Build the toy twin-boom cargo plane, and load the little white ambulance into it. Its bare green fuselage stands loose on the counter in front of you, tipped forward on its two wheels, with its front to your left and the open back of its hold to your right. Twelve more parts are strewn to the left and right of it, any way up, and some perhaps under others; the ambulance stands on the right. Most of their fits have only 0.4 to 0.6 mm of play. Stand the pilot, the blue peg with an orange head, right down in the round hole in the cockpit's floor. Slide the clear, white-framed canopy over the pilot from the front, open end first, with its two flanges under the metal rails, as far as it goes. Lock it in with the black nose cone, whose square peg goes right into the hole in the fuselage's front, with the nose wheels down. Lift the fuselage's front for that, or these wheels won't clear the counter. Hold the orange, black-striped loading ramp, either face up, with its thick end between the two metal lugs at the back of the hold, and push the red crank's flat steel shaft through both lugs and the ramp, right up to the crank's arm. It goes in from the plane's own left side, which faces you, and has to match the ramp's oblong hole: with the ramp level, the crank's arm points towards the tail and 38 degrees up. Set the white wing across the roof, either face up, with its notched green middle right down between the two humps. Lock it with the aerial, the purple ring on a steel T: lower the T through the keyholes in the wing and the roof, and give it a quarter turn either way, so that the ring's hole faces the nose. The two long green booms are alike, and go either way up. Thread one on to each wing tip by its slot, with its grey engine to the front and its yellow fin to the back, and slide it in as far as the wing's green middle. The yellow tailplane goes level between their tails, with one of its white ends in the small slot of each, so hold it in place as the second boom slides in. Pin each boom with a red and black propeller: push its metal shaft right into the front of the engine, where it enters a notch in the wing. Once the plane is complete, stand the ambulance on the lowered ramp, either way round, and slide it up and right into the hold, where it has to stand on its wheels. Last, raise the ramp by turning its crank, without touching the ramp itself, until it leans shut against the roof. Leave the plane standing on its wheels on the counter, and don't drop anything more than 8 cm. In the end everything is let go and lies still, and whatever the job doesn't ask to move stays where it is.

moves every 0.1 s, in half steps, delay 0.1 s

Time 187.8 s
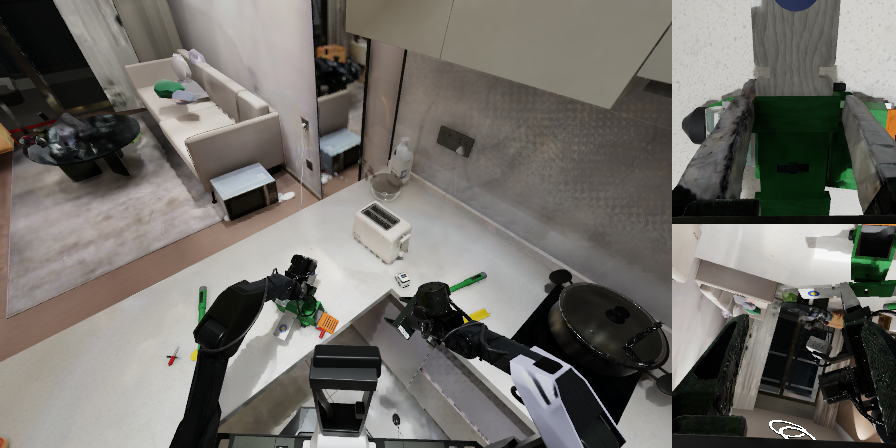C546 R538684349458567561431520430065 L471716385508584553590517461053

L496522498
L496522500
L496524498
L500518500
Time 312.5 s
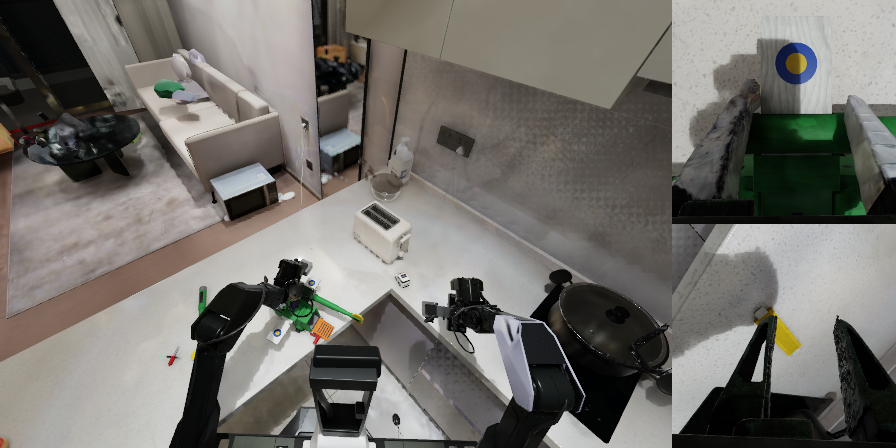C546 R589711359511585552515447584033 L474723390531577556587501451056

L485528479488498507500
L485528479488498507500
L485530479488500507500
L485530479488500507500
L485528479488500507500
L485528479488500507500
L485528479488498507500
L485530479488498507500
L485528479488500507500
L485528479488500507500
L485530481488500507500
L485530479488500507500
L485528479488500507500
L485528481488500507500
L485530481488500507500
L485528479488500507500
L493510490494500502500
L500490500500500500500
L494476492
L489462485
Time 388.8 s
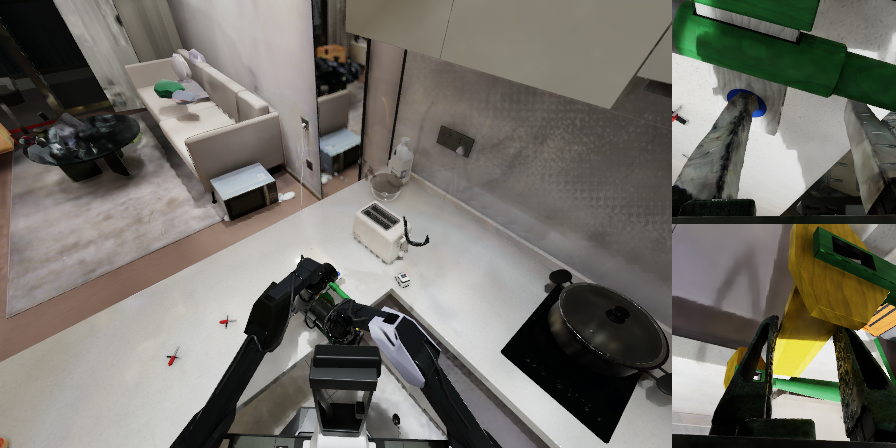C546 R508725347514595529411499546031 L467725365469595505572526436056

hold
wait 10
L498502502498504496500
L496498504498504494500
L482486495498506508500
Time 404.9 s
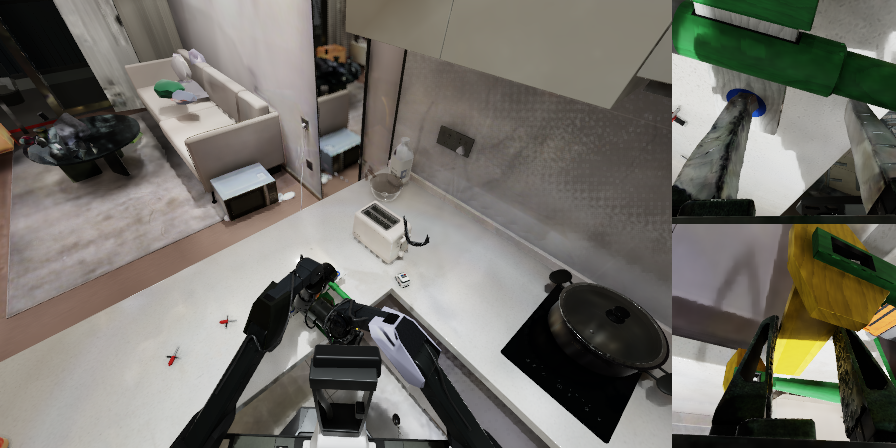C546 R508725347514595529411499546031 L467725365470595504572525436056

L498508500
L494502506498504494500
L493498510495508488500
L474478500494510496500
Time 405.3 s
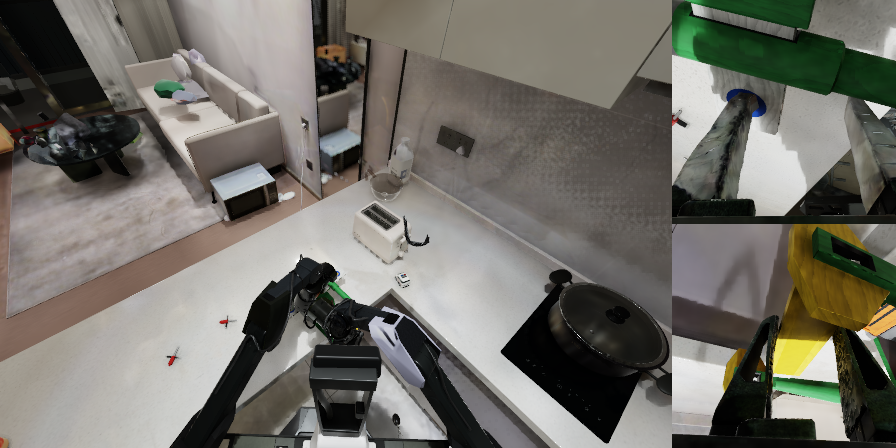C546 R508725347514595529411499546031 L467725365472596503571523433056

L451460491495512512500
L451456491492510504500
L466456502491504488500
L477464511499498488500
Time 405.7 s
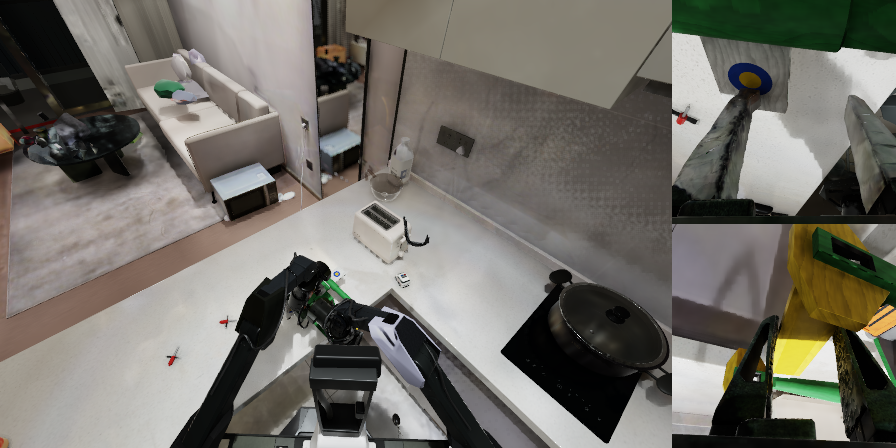C546 R508726347514595529411499546031 L462722363473596497564516425056

L481476511
L486482507
L488484505
L490482505
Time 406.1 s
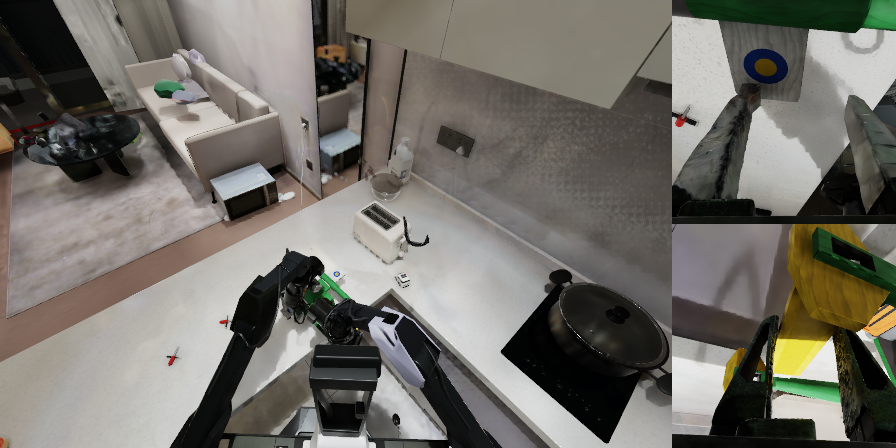C546 R508726347514595529411499546031 L461721363477597496566513426056

L490482505
L492486504
L492492504
L494496502
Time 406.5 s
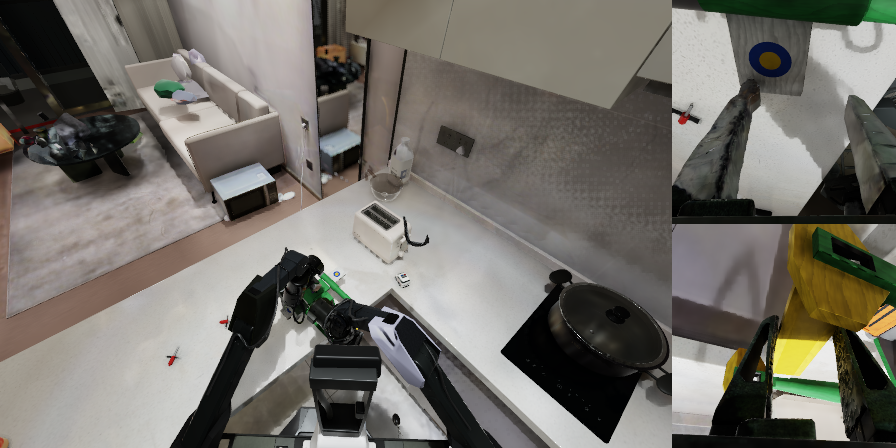C546 R508726347514595529411499546031 L460719364477597497566513426056

hold
hold
hold
L500502500498500500500
L500504502
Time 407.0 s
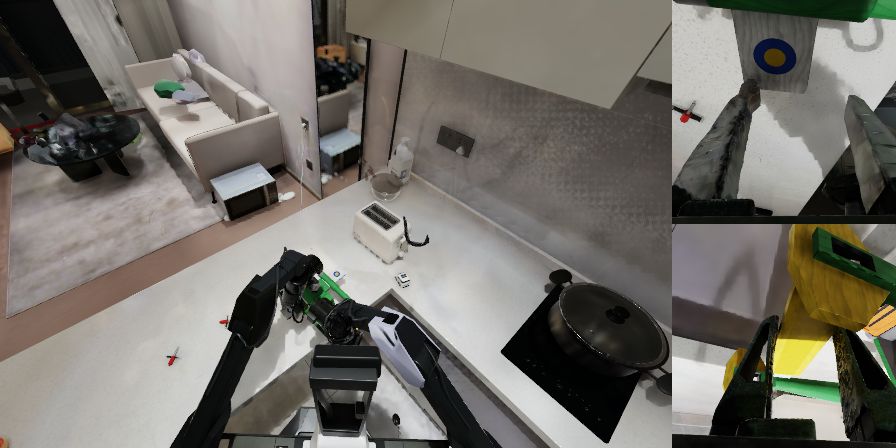C546 R508726347514595529411499546031 L460718364477597498566514426056

L500520500496498504500
L498536496494498508500
L500540492493498510500
L502536492495496510500
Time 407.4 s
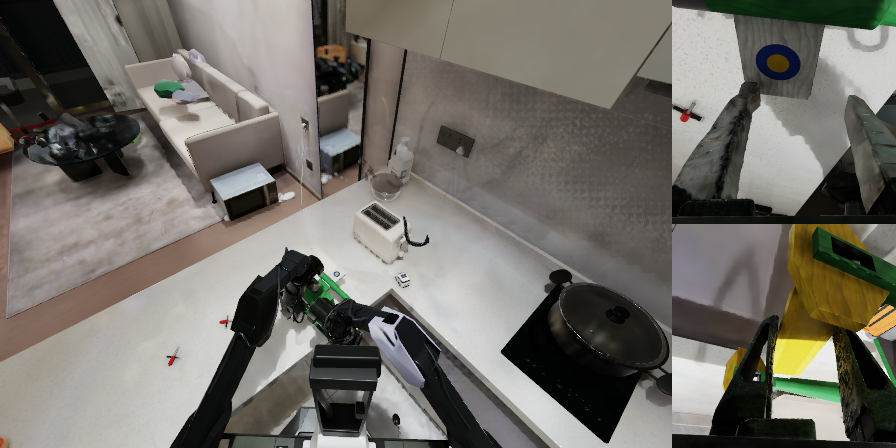C546 R508726347514595529411499546031 L459721364474596496566515427056

L510532491501492512500
L519526489507490514500
L534530536504506474500
L545536583502524432500
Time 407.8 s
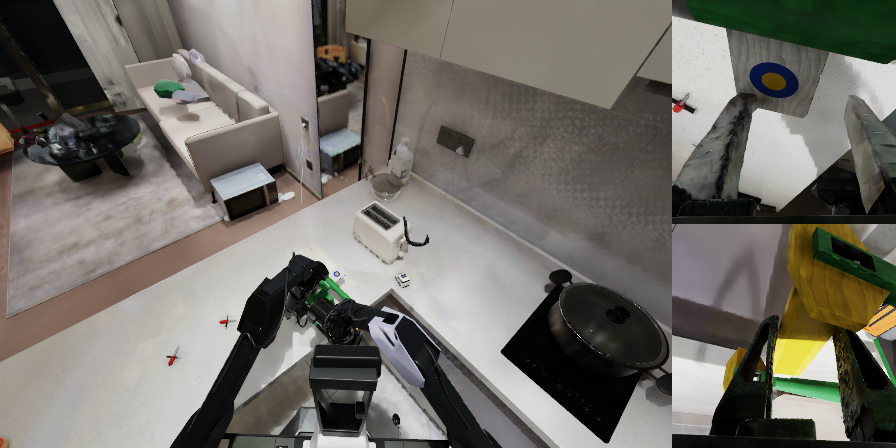C546 R508726347514595529411499546031 L460724364469595497568520430056

L537534582507512442500
L513538547507500482500
L513530511
L519510509
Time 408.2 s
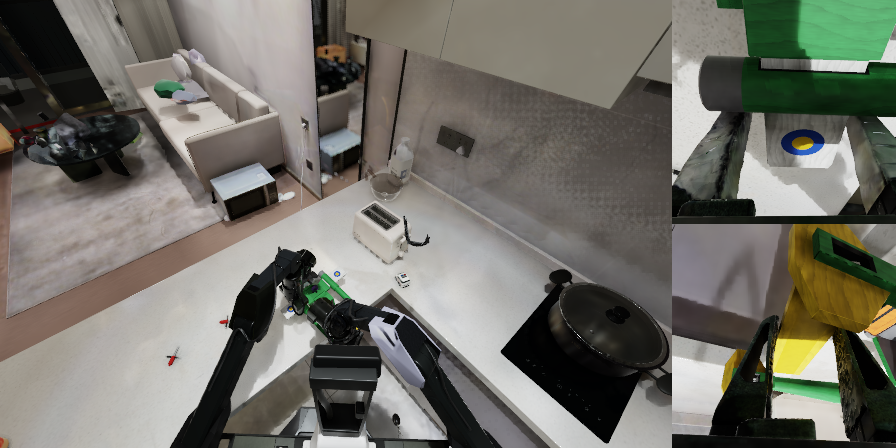C546 R508725347514595529411499546031 L463728373494600498566503425056

L519508509506500496500
L519508509506500496500
L519506511506500496500
L519506509504500496500
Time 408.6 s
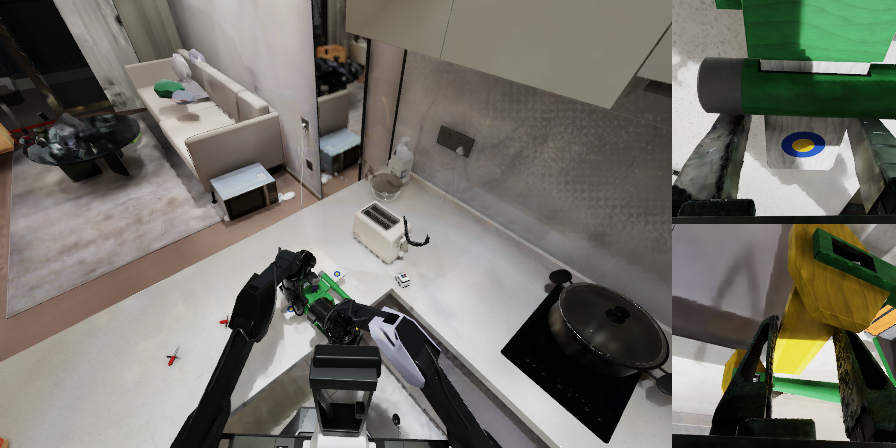C546 R508725347514595529411499546031 L463728373494600499566503425056

L519506509504500496500
L519506509504500496500
L519506509506500496500
L519506509506500494500
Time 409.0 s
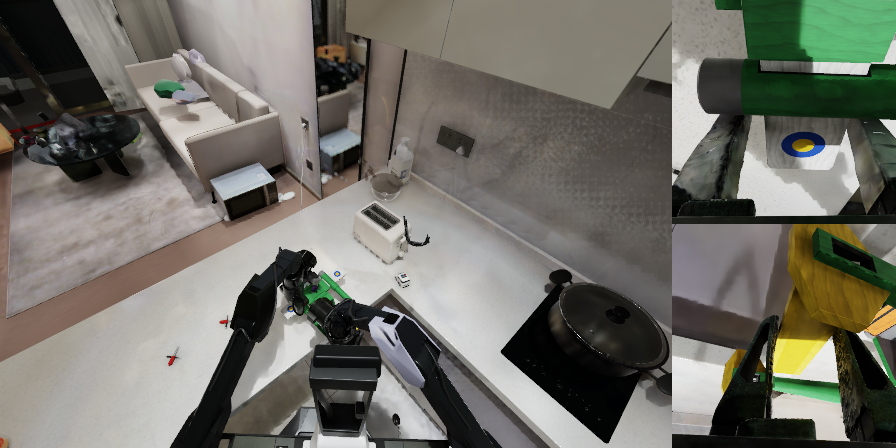C546 R508725347514595529411499546031 L463728373493600498566503425056

L519506509506500494500
L519506509504500496500
L519506509504500496500
L519506509504500496500
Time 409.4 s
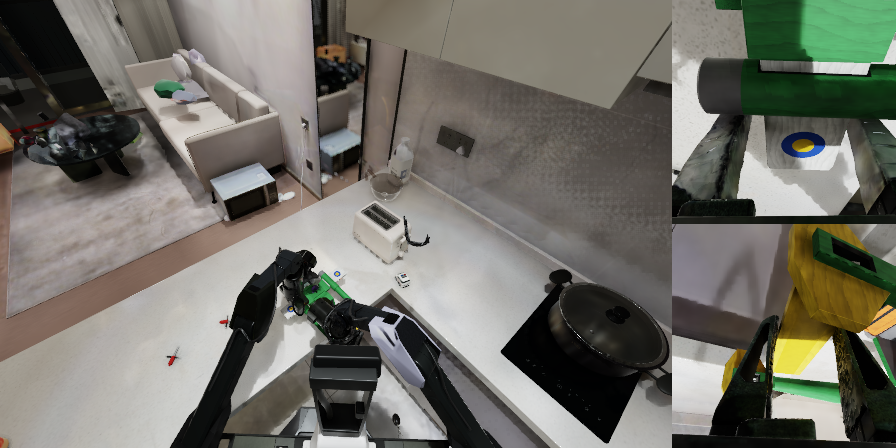C546 R508725347514595529411499546031 L463728373493600498566503425056

L519506509506500494500
L519506509506500494500
L519504509506500494500
L517506509504500496500
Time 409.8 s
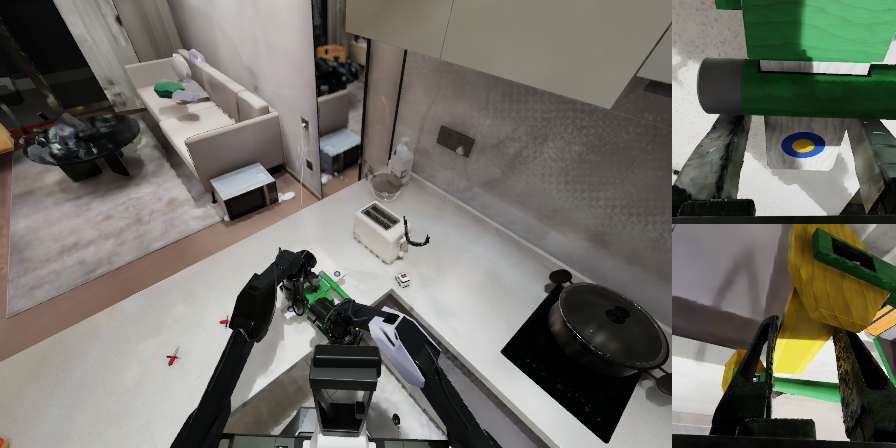C546 R508725347514595529411499546031 L463728373494600499566503425056

L517506509504500496500
L519506509504500496500
L519506509504500496500
L517506509506500494500
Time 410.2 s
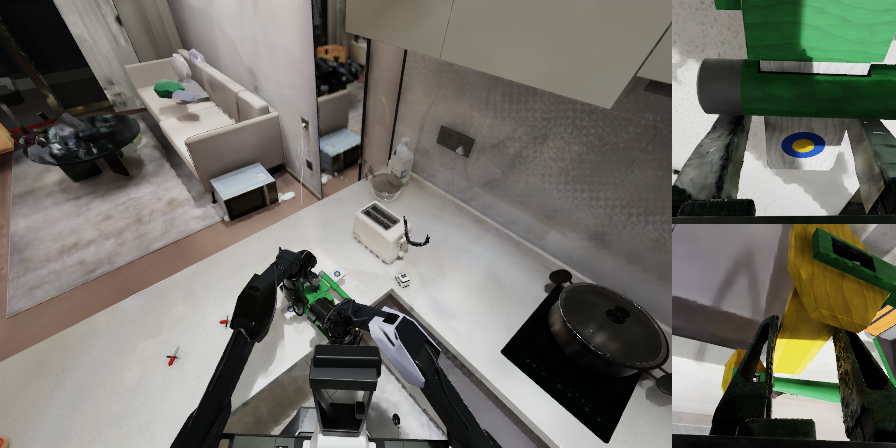C546 R508725347514595529411499546031 L463728373493600498566503425056

L519506509506500494500
L519504509506500494500
L517506509504500496500
L521506511504500496500
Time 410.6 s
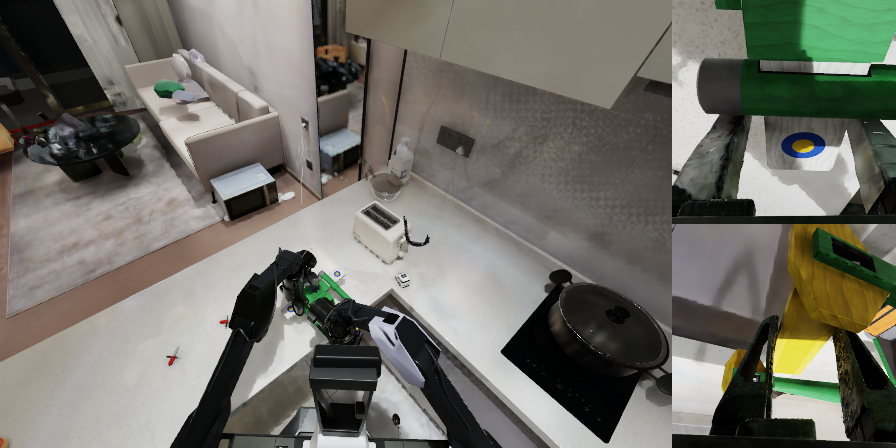C546 R508725347514595529411499546031 L463728373494600499566503425056

L525504515504500496500
L529504518506500494500
L531504520506500494500
L529504518506500494500
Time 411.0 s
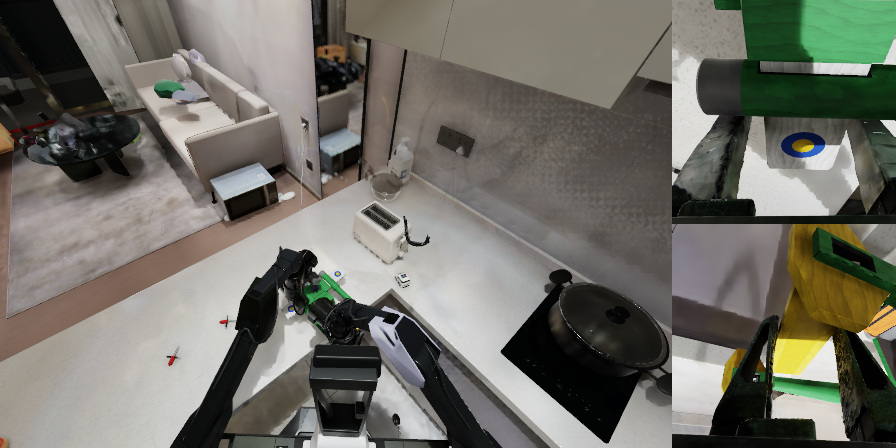C546 R508726347514595529411499546031 L463728374493600497565503424056

L527504516506500494500
R496500498 L525504515506500494500
R496500498 L525504515506500494500
R496500498 L525504515504500494500
R496500498 L525504515504500494500
R496500498 L525504515504500494500
L525504515506500494500
L525504515504500494500
L525504515504500494500
L525504515504500494500
L525504515504500494500
L525504515504500494500
L525504515504500494500
L525504515504500494500
L527504516508500494500
L531504518508500494500
L533504518510500491500
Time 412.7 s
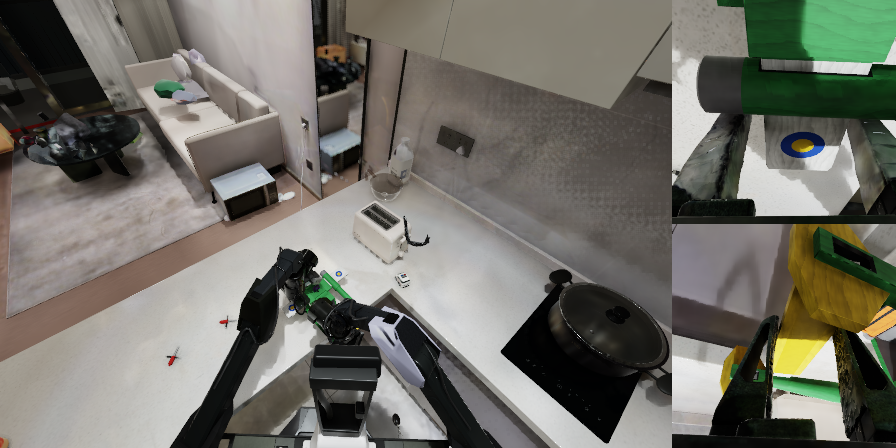C546 R508726347514595529411499546031 L464728374493600499565504424056

L533504518510500491500
L531504516510500491500
L531504516510500491500
L531504516508500492500
L531506516508500492500
L531506516508500492500
L531504516508500492500
L531504516508500492500
L531506516508500492500
L531504516508500492500
L531506516508500492500
L531504516508500492500
L531504516508500492500
L535504518508500492500
L537504522508500492500
L539504522511502489500
L539504522511502489500
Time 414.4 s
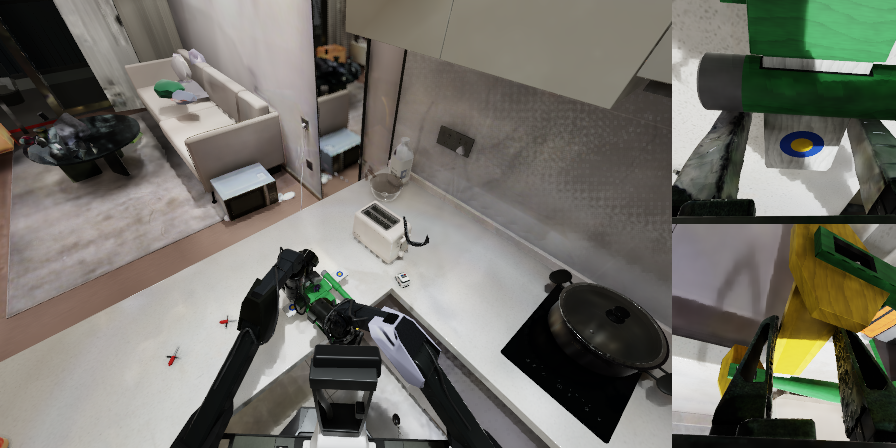C546 R508726347514595529411499546031 L464728375493600500566504425056

L537504520511500489500
L535504516509500489500
L533504516509500489500
L533504516509502489500
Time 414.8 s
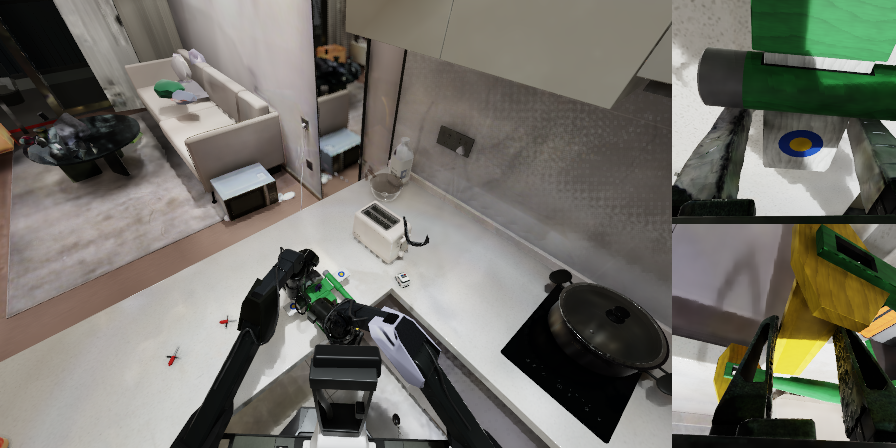C546 R508726347514595529411499546031 L465728375493600501566505425056

L533504516509502489500
L533504514507500490500
L533504514508500492500
L533504514508500492500
L533504514508500492500
L533504514507500490500
L533504514507502490500
L533504514508502492500
L535504518508500492500
L539504520507500490500
L541504520511502489500
L541504520511502489500
L539504518511500489500
L539504516509500489500
L537504516509500489500
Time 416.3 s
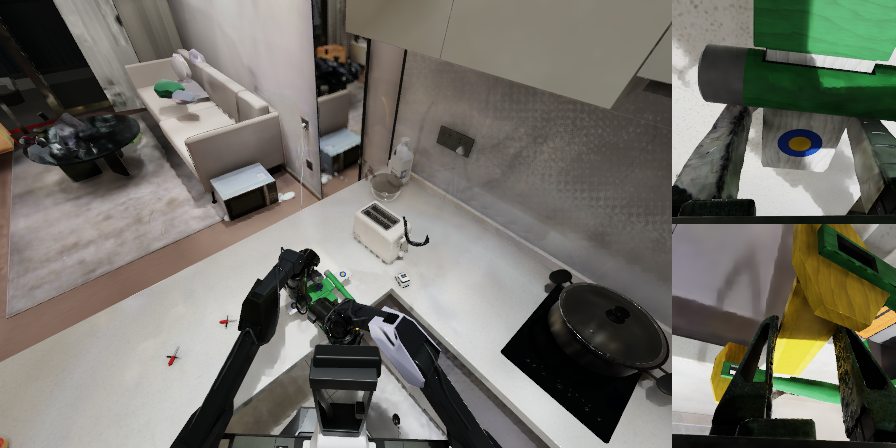C546 R508726347514595529411499546031 L465728376494600502566506425056

L537504516509502489500
L537504516509502489500
L537504516509502489500
L537504516509502489500
L537504516509502489500
L537504516509502489500
L537504516509502489500
L537504516509502489500
L537504516509502489500
L537504516509502489500
L535504514507502490500
L535504514507502490500
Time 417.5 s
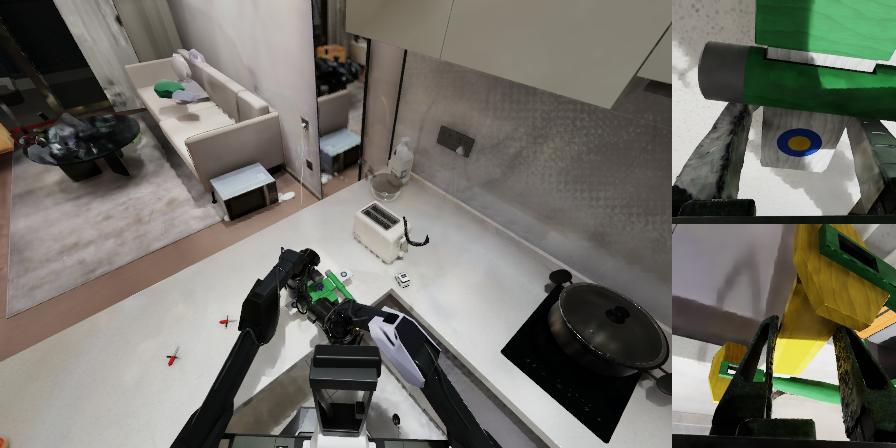C546 R508726347514595529411499546031 L466728376494600503566506425056

L533504512507500490500
L533504512507500490500
L531504512509502489500
L529502510509502489500
L527494508509502489500
L522486505509502489500
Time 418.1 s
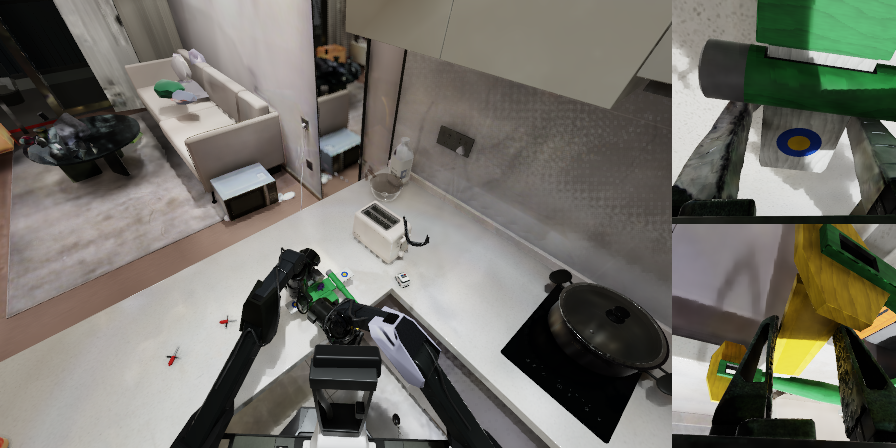C546 R508726347514595529411499546031 L466728377495600504566506425056

L524466505511502489500
L522450495510502491500
L521442447510484529500
L517458447508482530500
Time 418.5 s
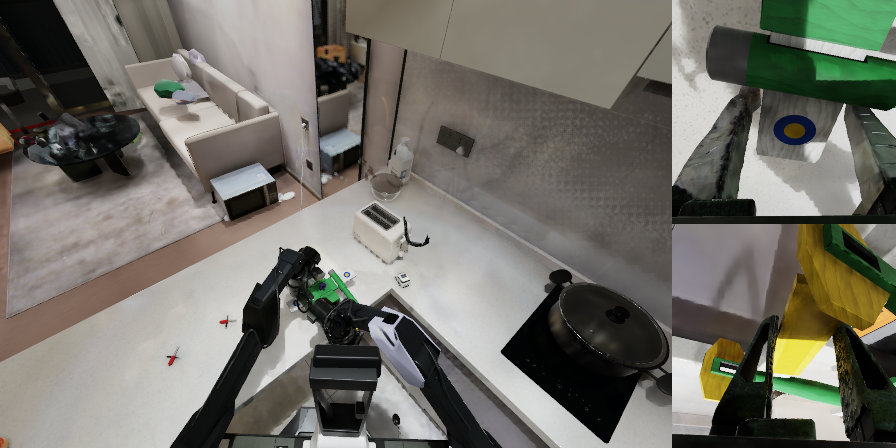C546 R508726347513595529411498546031 L467724377493599510569511428056

R504500502 L521482457497504514500
R506500504 L497500490
R506500504 L488502499
R506500504 L492500498
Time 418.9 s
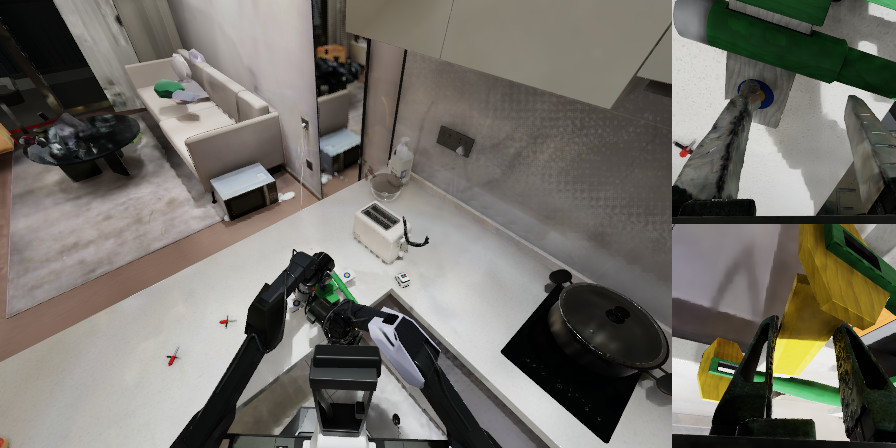C546 R507726347513595529411498545031 L471720371485598511569519430056

R506500504 L492500496
R504500502 L494498498
R504500502 L498498500
R504500502
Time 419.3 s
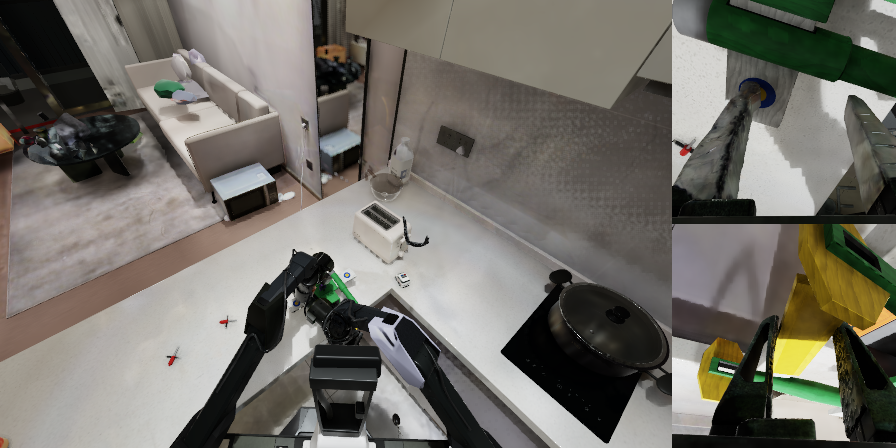C546 R507726347513595529411498545031 L471720371484598511569519430056

R504500502
R504500502
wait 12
L500494504502502494510
L502488508505504490510
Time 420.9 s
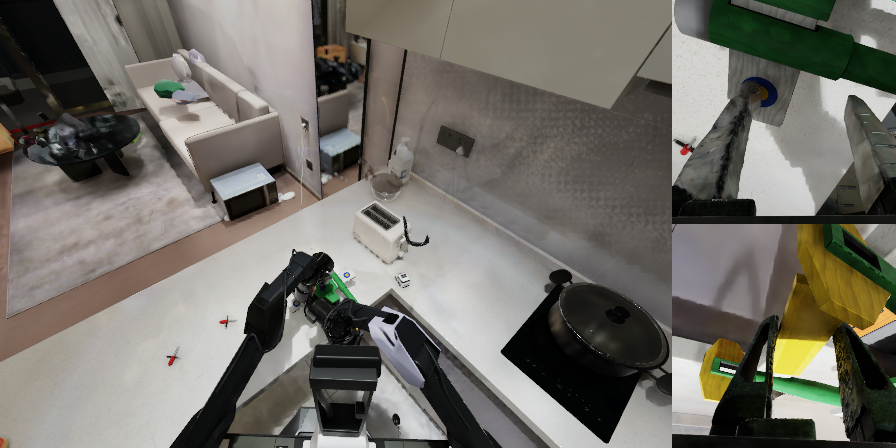C546 R508726347514595529411499546031 L471720371484598510569519430057

L507476516507508482506
L511470521506514474500
L512472533504518468500
L505482524505510480500
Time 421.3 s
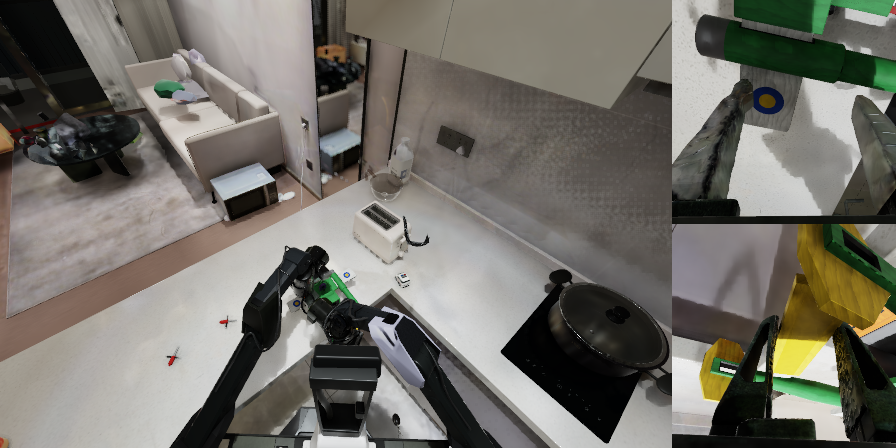C546 R508726347514595529411499546031 L473716374498599512564511424065

L499494512504500492500
hold
L506508498
L506508496
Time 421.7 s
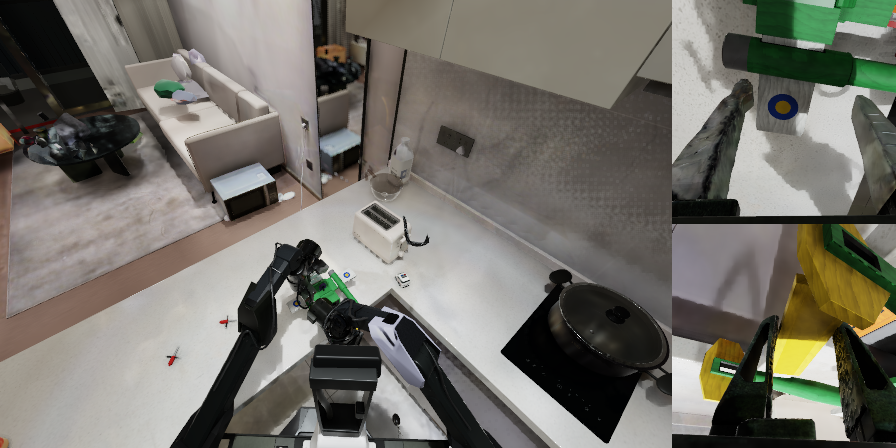C546 R508726347514595529411499546031 L472713377505599515563509423065

L504506498
L504504498
L502502498
hold
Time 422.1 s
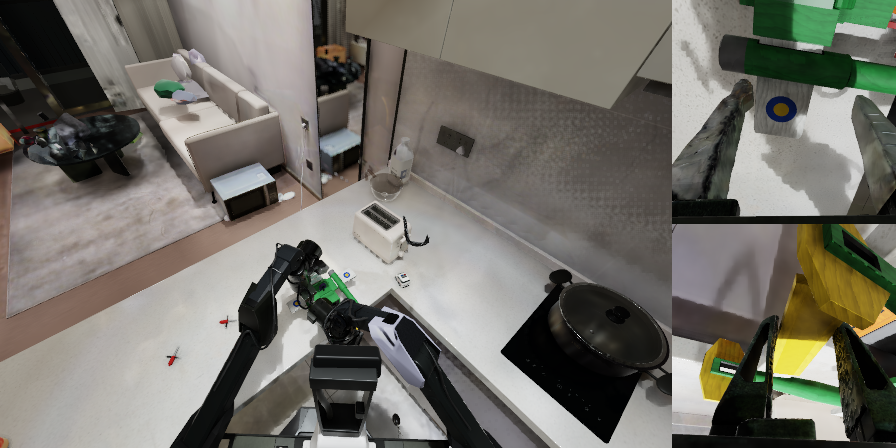C546 R508726347514595529411499546031 L472714377505599514563508423065

hold
L502500502
L504498504
L504496506
L504488506
L502490504
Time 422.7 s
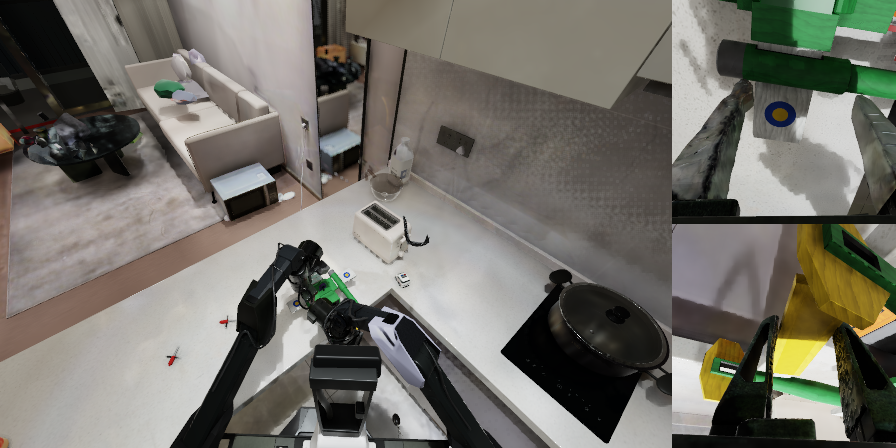C546 R508726347514595529411499546031 L473715378505599514563508423065

L500492504
L496500494
L491504485
L489508479
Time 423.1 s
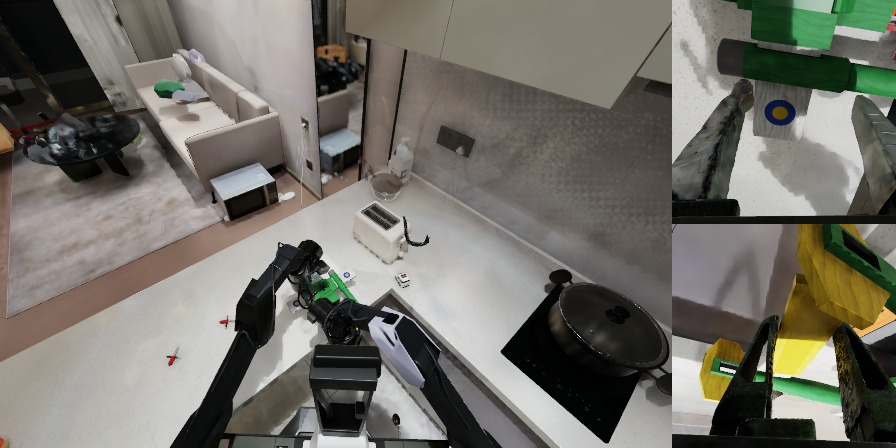C546 R508726347514595529411499546031 L473715377505599514563508423065

L484504473
L484504473
L491502485
L493502488
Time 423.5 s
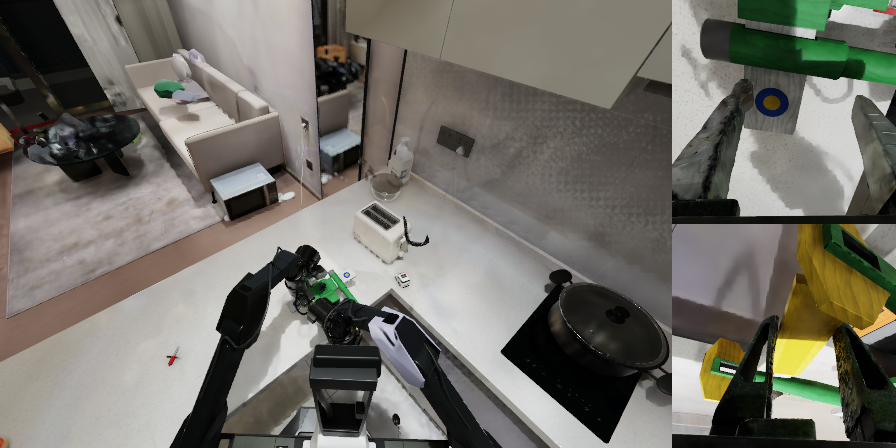C546 R508726347514595529411499546031 L471717374505599514563508423065

L493504490
L491504486
L493504486
L496500492
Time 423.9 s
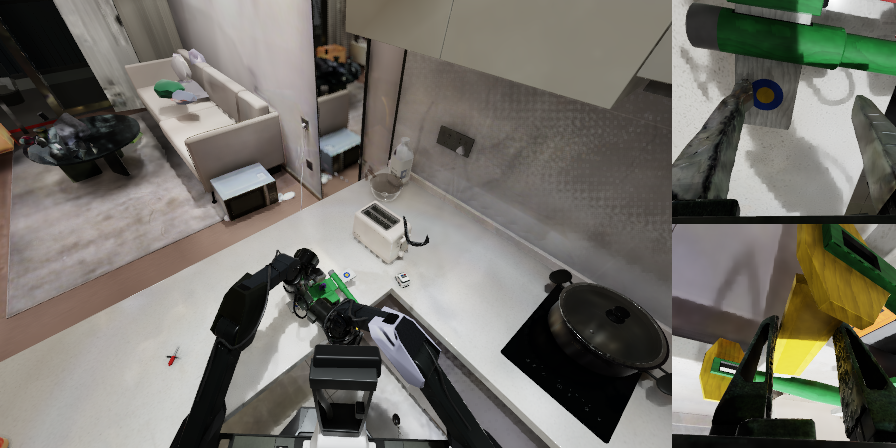C546 R508726347514595529411499546031 L470718372505599514563508423065

L498498496
hold
hold
hold
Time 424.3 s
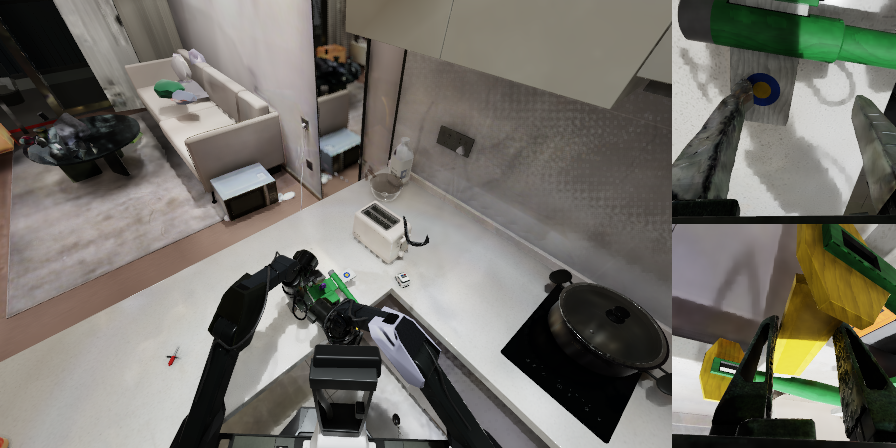C546 R508726347514595529411499546031 L469718371504599514563508423065

hold
hold
hold
hold
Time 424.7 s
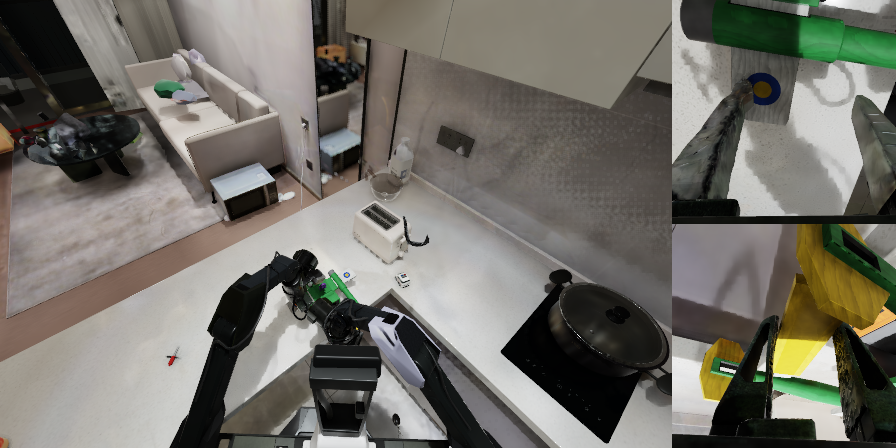C546 R508726347514595529411499546031 L469718371505599514563508423065

hold
L500494506502502498500
L503486512502504494500
L510478529505510484500
L517474543509514477500
L513494551511514475500
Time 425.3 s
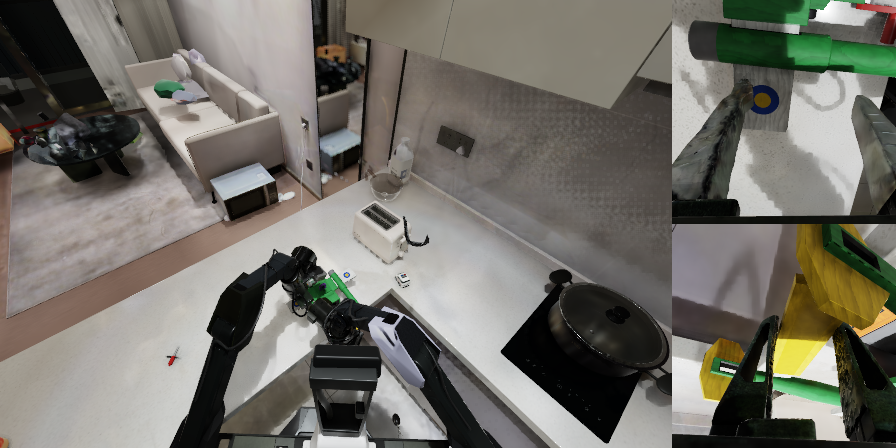C546 R508726347514595529411499546031 L472714373514598515559504419065

L515516551510514473500
L506530534505508482500
L497530520502504492500
L496518508
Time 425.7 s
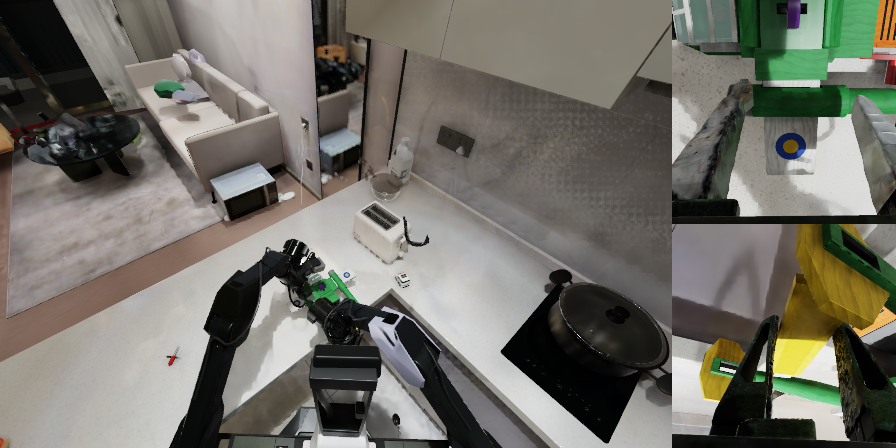C546 R508726347514595529411499546031 L476715381531593520552501415065

L496510504
L496508502
L496508502
L496506502
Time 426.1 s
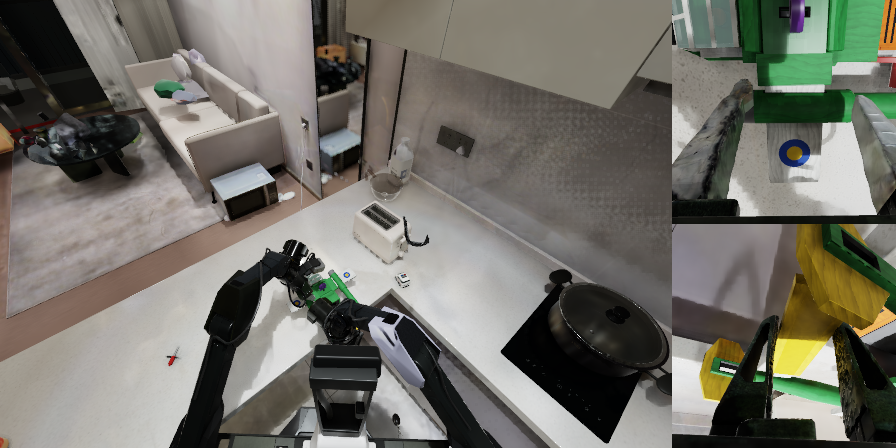C546 R508726347514595529411499546031 L476716382532593520552501414065

L498504502
hold
hold
hold
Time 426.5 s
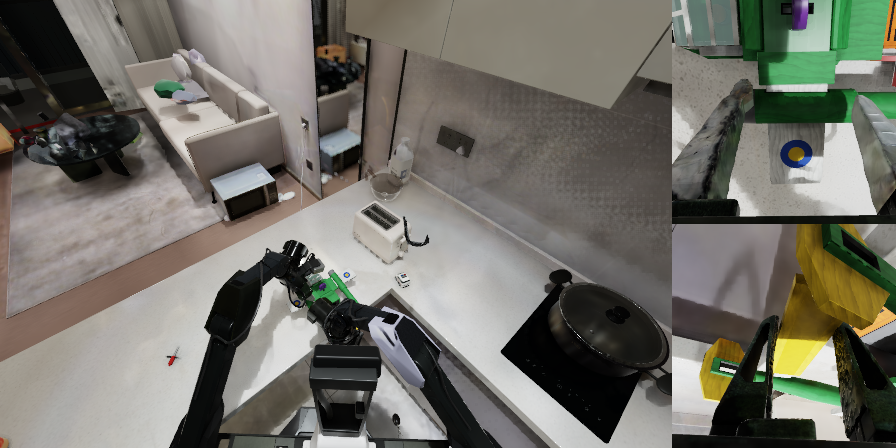C546 R508726347514595529411499546031 L475717382531593520552501414065

hold
L502506500
L506510502
L510520505502498500500
L514530507
L512532505
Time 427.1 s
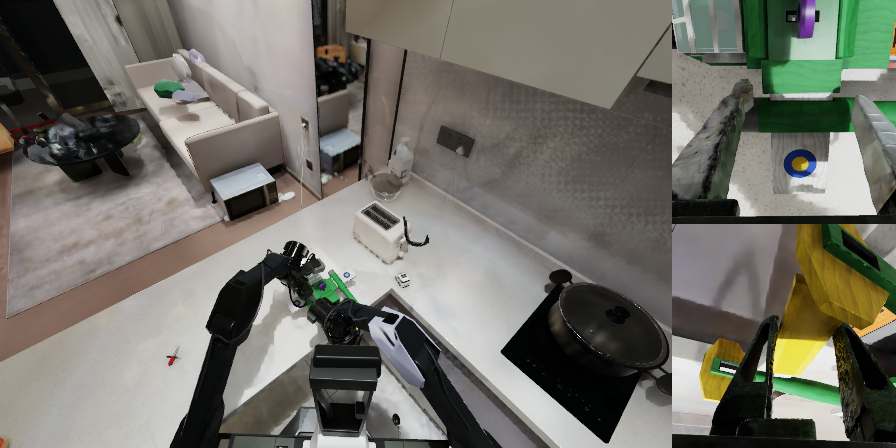C546 R508726347514595529411499546031 L476719384532592521552502415065

L512530501
L504520498
L496514494
L487514489
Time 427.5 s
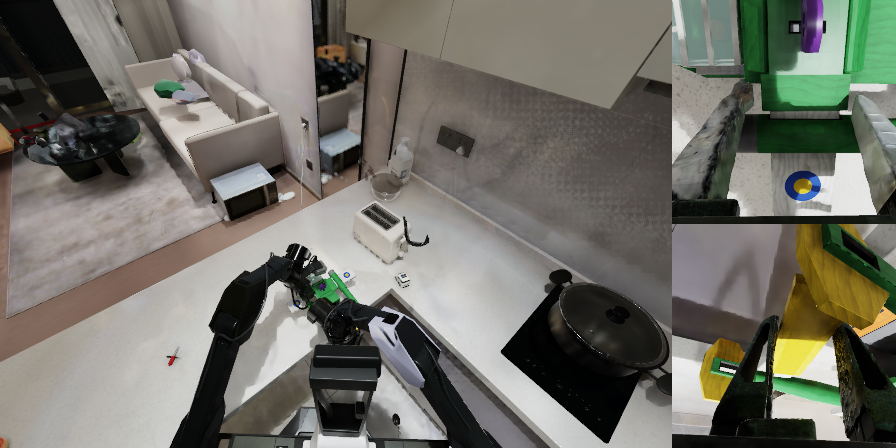C546 R508726347514595529411499546031 L477722384532592522553502415065

L483514483
L479514479
L473514478494500502500
L475510483
